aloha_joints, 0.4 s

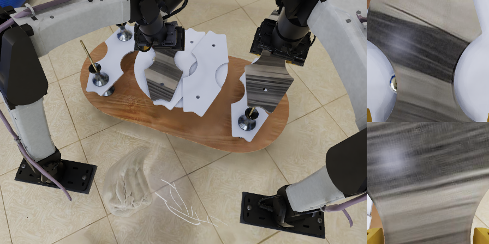R joints 21 92 94 -76 9 29, 328 -212 382, 31 -4 -95, -16 -99 -1, 61. L joints -36 111 98 -59 -10 -41, 373 76 304, 35 -3 -93, 10 -99 7, 76. Camera -101 -75 875, 41 8 -91, 18 -98 -1
[-0.626, 1.934, 1.705, -1.028, -0.173, -0.717, 0.80, 0.362, 1.613, 1.641, -1.320, 0.158, 0.504, 0.65]

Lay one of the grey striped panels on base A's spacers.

[-0.628, 1.953, 1.731, -1.033, -0.216, -0.729, 0.81, 0.358, 1.615, 1.655, -1.319, 0.162, 0.504, 0.53]
